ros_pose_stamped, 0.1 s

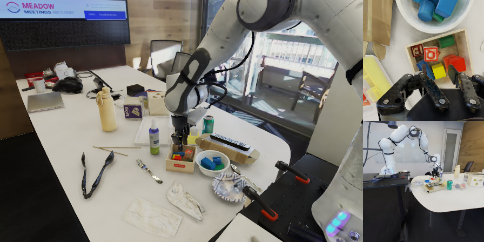R 615 0 95, -10 -7 -99, -38 92 -2, 46. Camera 12 542 648, 67 -58 -46, -65 -76 2
pose: {position: {x: 0.6153, y: 0.0002, z: 0.0950}, orientation: {x: 0.193, y: -0.979, z: 0.022, w: 0.058}}
gripper: {position: 0.0465}

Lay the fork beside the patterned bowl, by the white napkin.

pose: {position: {x: 0.6195, y: 0.0474, z: 0.1068}, orientation: {x: 0.147, y: -0.988, z: 0.007, w: 0.047}}
gripper: {position: 0.0462}
